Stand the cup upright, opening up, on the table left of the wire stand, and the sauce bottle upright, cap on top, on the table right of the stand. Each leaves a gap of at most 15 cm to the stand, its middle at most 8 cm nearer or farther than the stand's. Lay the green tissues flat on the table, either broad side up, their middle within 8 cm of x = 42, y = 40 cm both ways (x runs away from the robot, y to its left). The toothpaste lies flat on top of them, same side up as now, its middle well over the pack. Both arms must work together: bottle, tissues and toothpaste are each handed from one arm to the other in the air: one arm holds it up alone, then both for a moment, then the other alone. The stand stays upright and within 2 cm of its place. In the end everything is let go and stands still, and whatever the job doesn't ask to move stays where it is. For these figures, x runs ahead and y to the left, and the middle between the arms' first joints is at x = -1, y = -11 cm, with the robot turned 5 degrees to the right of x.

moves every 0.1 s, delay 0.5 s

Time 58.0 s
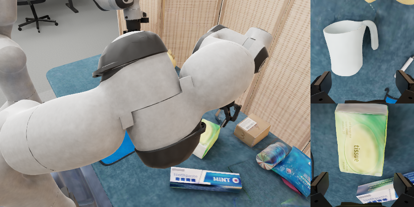C541 R551645389464591478576515437085e498558315 L474641520506596474582480446084e396524460

R515508514503500498500 L500510501495500498500
R514507513503500498500 L501510500496500498500
R514508512503500498500 L503511499496500497500
R513509511503500498500 L504511498496501497500
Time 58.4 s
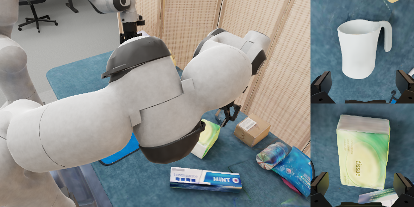C541 R553649393464591479576515437085e500562320 L469646523506596472584480450084e396526463

R513507509503500498500 L505510498497501497500
R512504509503500498500 L505508499497501497500
R512502508503500498500 L506505499497501497500
R512500508503500498500 L506504500497501496500
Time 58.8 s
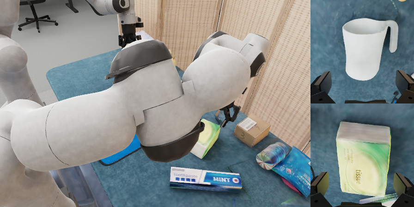C541 R554652395464591479575515436085e500564322 L468649523506595470585480452084e397527464

R512499508503499497500 L506503500498501496500
R512499508503499497500 L506503500498501497500
R510499506503499498500 L505503500498501497500
R507499503 L504503500
